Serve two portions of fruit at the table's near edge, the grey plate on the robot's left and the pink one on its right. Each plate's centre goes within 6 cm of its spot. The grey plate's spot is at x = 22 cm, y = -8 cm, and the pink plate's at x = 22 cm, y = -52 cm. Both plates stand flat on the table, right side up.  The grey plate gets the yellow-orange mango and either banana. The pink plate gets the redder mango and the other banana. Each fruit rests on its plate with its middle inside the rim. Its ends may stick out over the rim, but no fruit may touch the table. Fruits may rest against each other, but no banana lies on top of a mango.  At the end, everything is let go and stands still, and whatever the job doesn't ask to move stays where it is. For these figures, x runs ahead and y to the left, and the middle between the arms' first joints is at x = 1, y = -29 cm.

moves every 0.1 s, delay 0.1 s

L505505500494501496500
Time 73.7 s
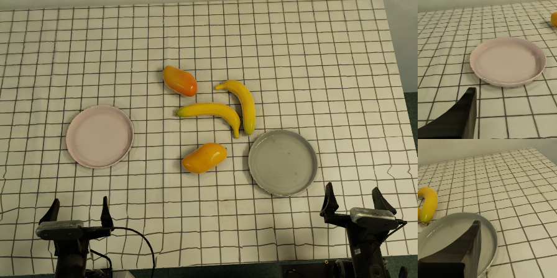C570 R579709299503530595599513492101 L424715292491536593599511505101

L511511500488503492500
L520513500479505486495
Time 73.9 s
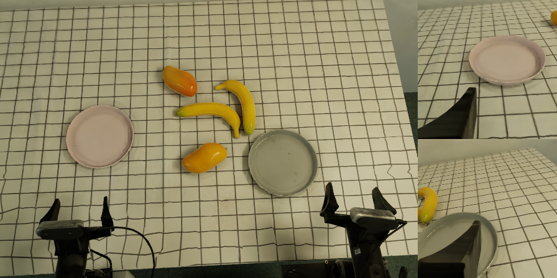C570 R579709299503530595599513492101 L425717292492539592600509505101

L528512501473506482495
L539502509469505480487
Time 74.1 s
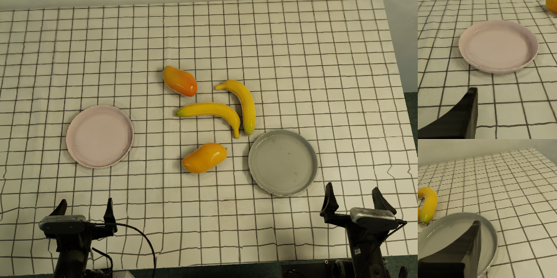C570 R579709299503530595599513492101 L428719292498551586600502501098

L547494515467503479489
L558487525468500482482
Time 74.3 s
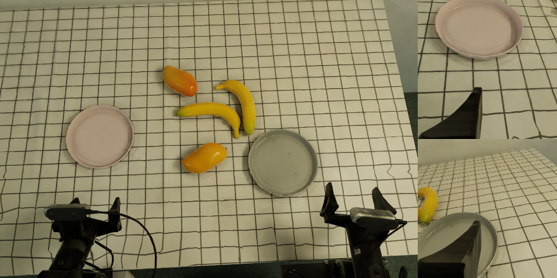C570 R579709299503530595599513492101 L434720293509565575599489497089

L563485531470497486486
L567488533474495490481
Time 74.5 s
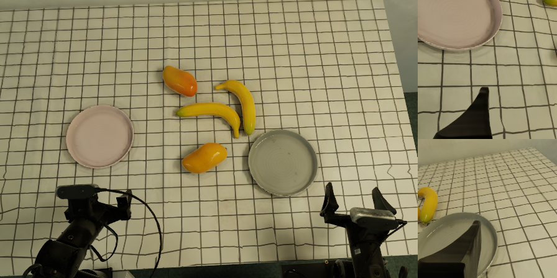C570 R579709299503530595599513492101 L444717298518576562598478499077

L570492531478496492487
L573499526481496495484
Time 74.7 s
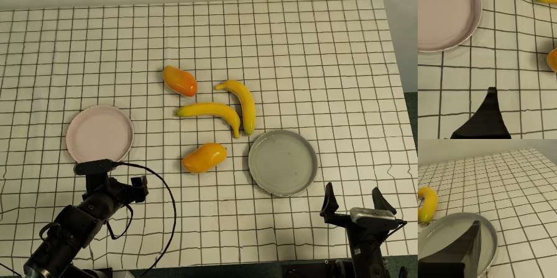C570 R579709299503530595599513492101 L455714304521583551596473505064

L574502523483495496489
L575507517486495497486
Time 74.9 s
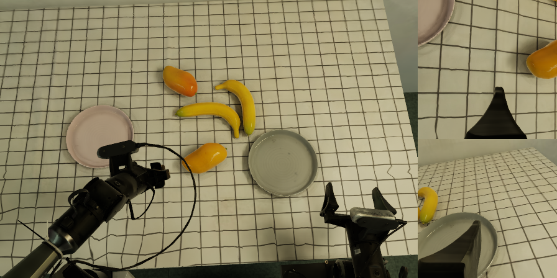C570 R579709299503530595599513492101 L467714309522588542595472509054

L576509513487495497491
L576514507489495498491
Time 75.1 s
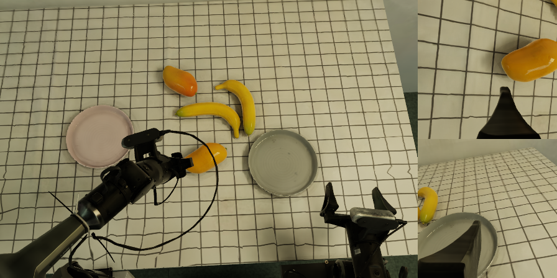C570 R579709299503530595599513492101 L479715313523591536594470514045

L575516504490495499494
L575519498491495499500
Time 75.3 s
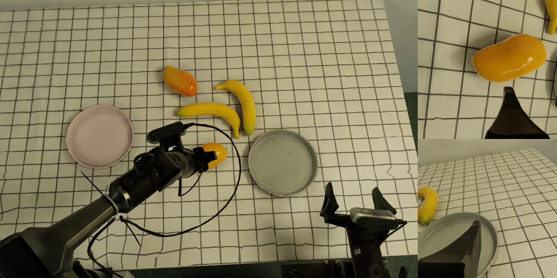C570 R579709299503530595599513492101 L489717315523592532594470517040

L574521494492496499500
L561520492494497500500
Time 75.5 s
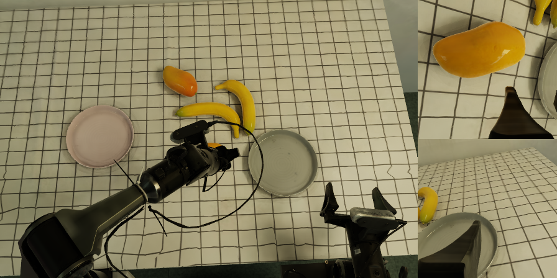C570 R579709299503530595599513492101 L505721315524593527593470522038

L550518491496497500500
L528511494497498501500
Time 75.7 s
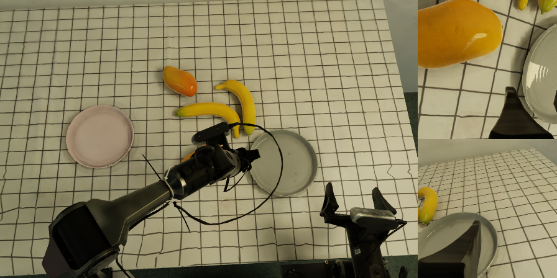C570 R579709299503530595599513492101 L516724314524594524592470525038

L513505497
L503502499
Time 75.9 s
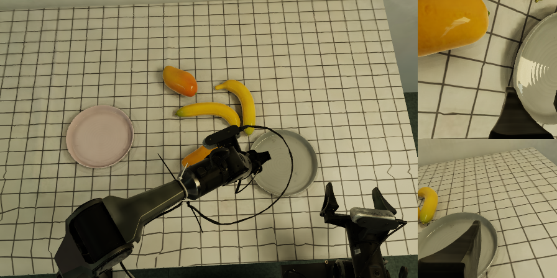C570 R579709299503530595599513492101 L520726314524594523592470527038

hold
hold
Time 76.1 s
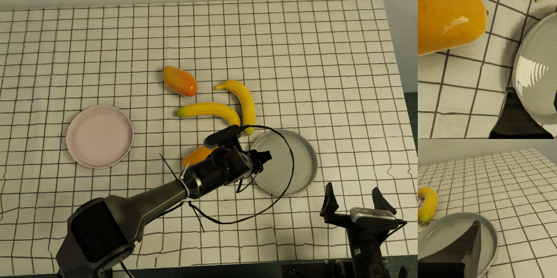C570 R579709299503530595599513492101 L521726314523595523592471527038

hold
hold
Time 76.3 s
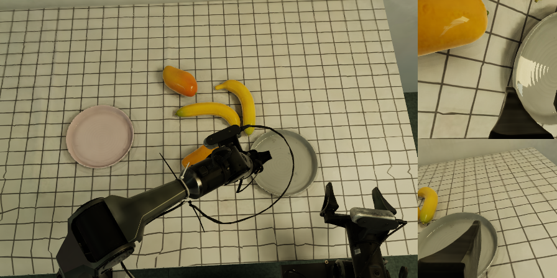C570 R579709299503530595599513492101 L521726314523595523592471527038

hold
hold
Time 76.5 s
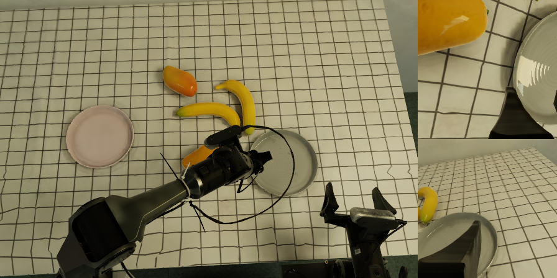C570 R579709299503530595599513492101 L521726313523595522592471527038

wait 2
L504510500
L507519501
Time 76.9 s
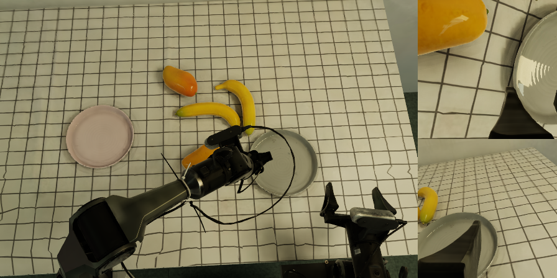C570 R579709299503530595599513492101 L521727313522595523592472527038

L511530503
L513535505
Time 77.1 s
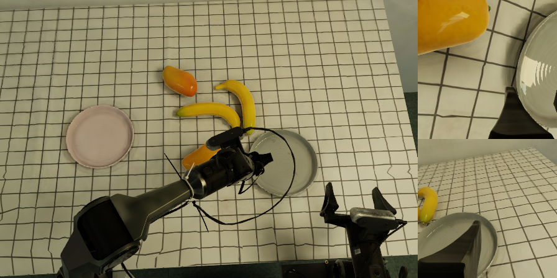C570 R579709299503530595599513492101 L522730313521595522592473527038

L512535505501500498487
L510532505501500498487
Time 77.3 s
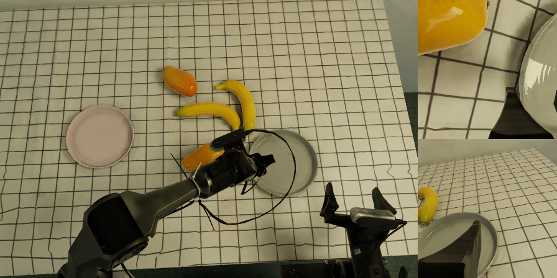C570 R579709299503530595599513492101 L524736314522595522592473527034

L508523503501500498493
L506516503
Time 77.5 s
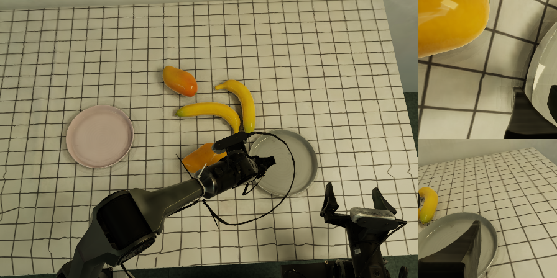C570 R579709299503530595599513492101 L525741315522595523592472526025

L503509502500500499489
L502505501500500499489
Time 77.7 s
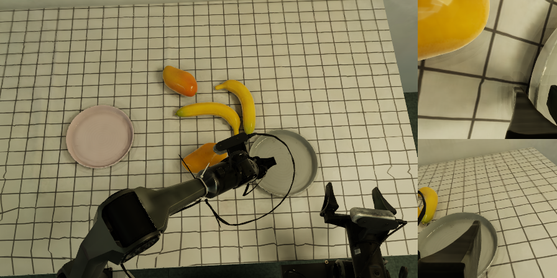C570 R579709299503530595599513492101 L526744315522595523592472526022

L501502500500500499481
L502499501500500498486
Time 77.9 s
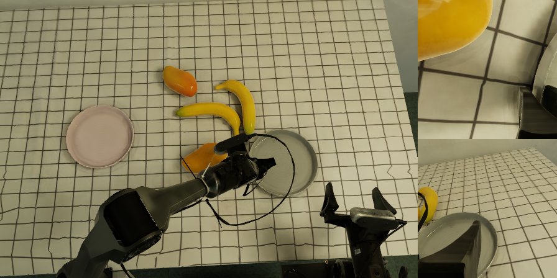C570 R579709299503530595599513492101 L526744315522595523592472526010

L499489500
L495481498
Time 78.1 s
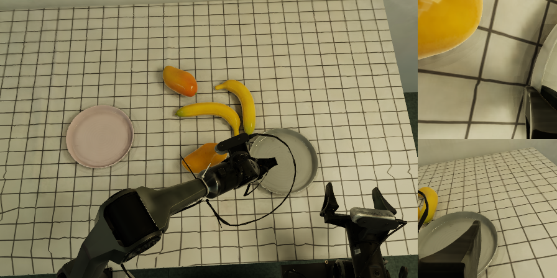C570 R579709299503530595599513492101 L527744316523594523592471525004

R495505501493498502500 L483462495
R489510503486495505500 L472446493
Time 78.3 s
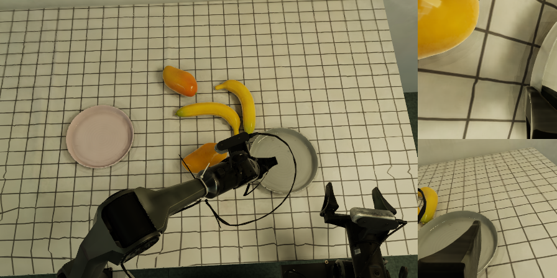C570 R579709299503531595599513492101 L526741315523594523592471525003

R476507511475491508494 L457444506500499500498
R465500519468488510494 L447448520502499499498
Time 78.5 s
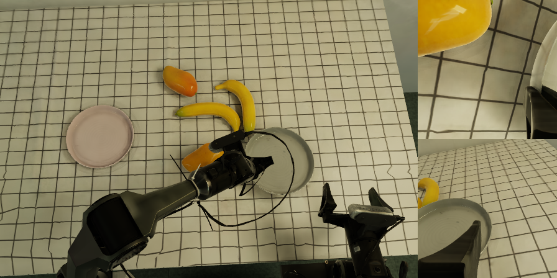C570 R577712299500541591599515494100 L521733314522595523593473525003

R458488532470488509485 L437463533
R466488528481493505488 L455479524
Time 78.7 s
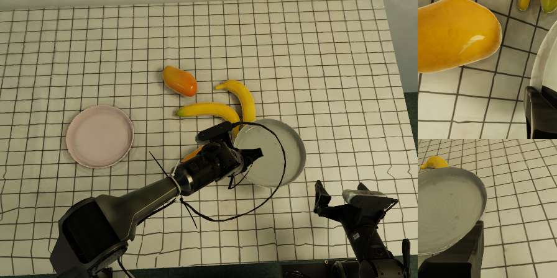C570 R571711302490557581598520498093 L513725317522595524593472525003

R463484536482494503494 L454485525501499500498
R456483545484494502487 L446487522501500500498
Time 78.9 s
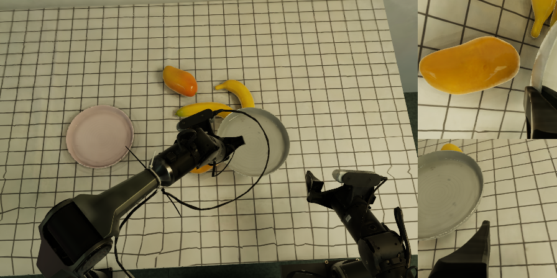C570 R564709307484566573597523501085 L504722322521595524593473526003

R446481554484493501488 L432486524501500501498
R438486554488493502486 L423487520501500501498
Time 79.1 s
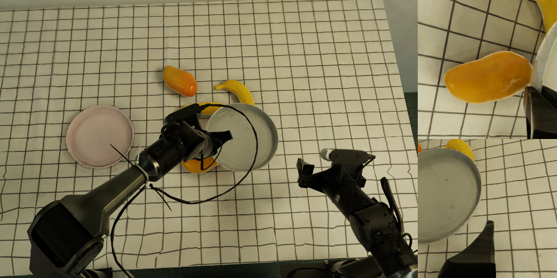C570 R557706315481573566597523502076 L495721326520595524593473526003

R435492552489494502490 L422489514501501501498
R433499548491495501488 L422493504500501501498
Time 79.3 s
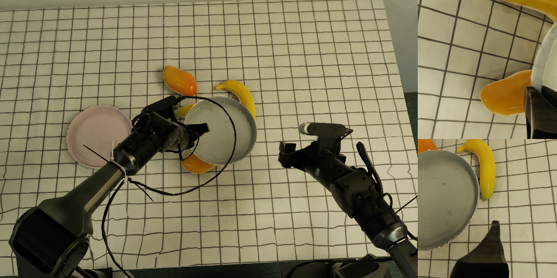C570 R546704324478578559597525503067 L481719329519595524593475526003

R431499546493495500492 L422496497500501502498
R429504541495496500489 L423500486
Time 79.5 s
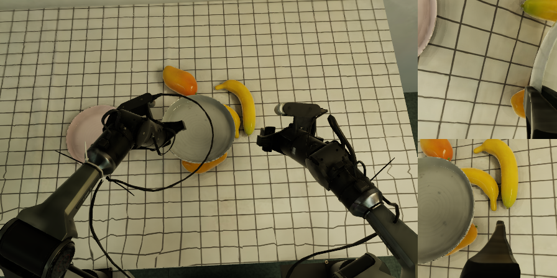C570 R534704332475581553596526505059 L468718329518596524594476526003

R428508538496496500492 L425502479500501501498
R426512532497496501490 L430506469499501500498
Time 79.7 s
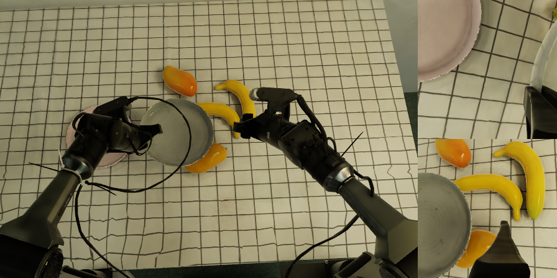C570 R521705339473582550596527507052 L454719327516596523594478526003

R424514528498496501493 L434508462
R423517522498496501491 L442513452499501498498
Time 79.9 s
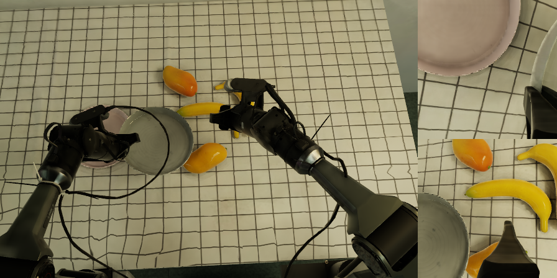C570 R508707344471583548596528508046 L442720321516596522594479526003

R423519517499497501494 L449516446
R423522511499497502495 L462520439501501496498
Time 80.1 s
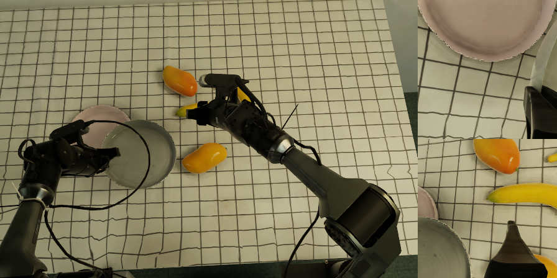C570 R495711347469583546595529511040 L432723312516597520594478527003

R423524506500497503500 L472524435501501495498
R423526499500497503500 L486523443502500495498
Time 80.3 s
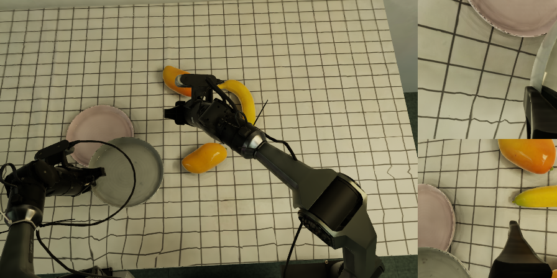C570 R481715349467583545594531512038 L425726301518596520594477527003

R424528494501497503500 L496520453503500495498
R436525491501498503500 L501511474504500496498
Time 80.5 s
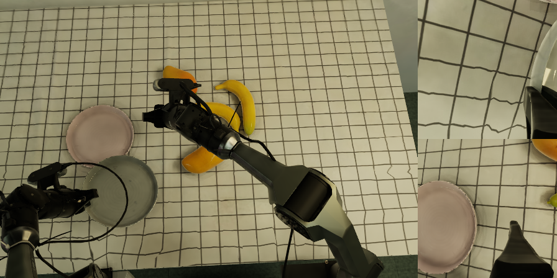C570 R468720348464583544593533513037 L422731291520596520593475527003

R449520491501499503500 L503503490503500497498
R472511495 L503499499
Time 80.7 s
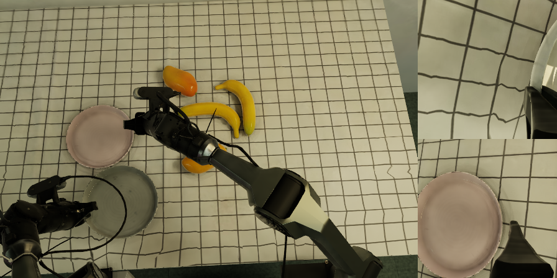C570 R457725345462582543592535515037 L422733287522595522593473526003

R489502500 L503498501
R499498503 L503498500
